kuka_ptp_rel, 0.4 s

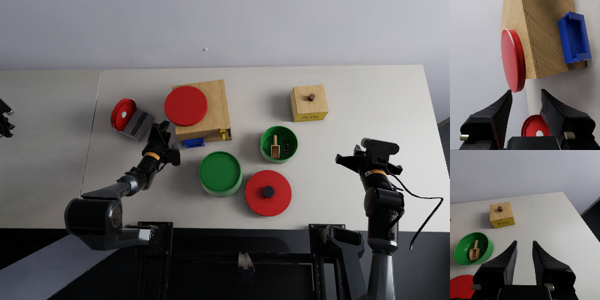R joints -13 45 -35 1 35 -1, 244 -353 258, 75 -16 -64, -20 -98 1, 24. L joints -2 90 -19 17 -41 83, 356 256 146, 87 -23 -43, -41 13 -90, 48. Camera -1 1 1031, 30 5 -95, 1 -100 -5

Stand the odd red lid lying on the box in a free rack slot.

R: GRIP(24.4)
L: PTP_REL {A1 0.10, A2 0.01, A3 0.03, A4 0.13, A5 -0.04, A6 0.02}
L: GRIP(49.6)
